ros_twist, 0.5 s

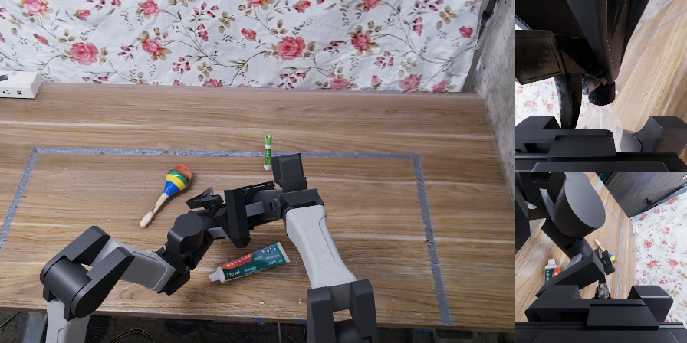R 390 -98 185, 39 69 -61, 73 17 66, 27. L 452 -16 105, 90 -42 -10, -32 -52 -79, 56. Camera -330 -138 1166, 63 2 -77, 3 -100 0

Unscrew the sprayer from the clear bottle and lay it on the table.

right_twist: {linear: {x: 0.033, y: -0.001, z: 0.020}, angular: {x: 0.02, y: -0.13, z: 0.01}}
right_gripper: {position: 0.000}
left_twist: {linear: {x: 0.001, y: 0.001, z: 0.000}, angular: {x: 0.00, y: 0.00, z: 0.00}}
left_gripper: {position: 0.016}
